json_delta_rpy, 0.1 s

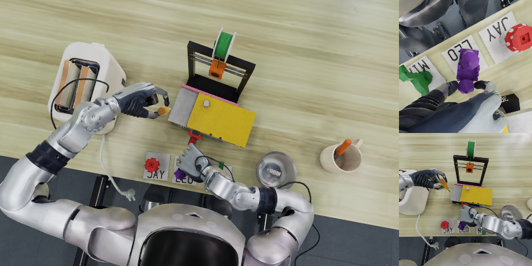R 165 34 82, -4 6 -100, 44 90 3, 23, tips -4 77 133, -2 114 132, -11 81 86, -26 81 86, -39 85 77. L 275 117 228, -21 -80 -57, 97 -26 0, 18, tips 4 81 132, 2 114 133, 12 82 88, 27 82 88, 40 86 80. Camera 132 14 819, 17 1 -98, 19 -98 2

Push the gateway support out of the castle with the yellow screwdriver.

{"right": {"position": {"x": -0.2, "y": 0.0, "z": -0.5}, "grip": 0.00}, "left": {"position": {"x": 0.3, "y": 0.1, "z": 0.1}, "grip": 0.00}}
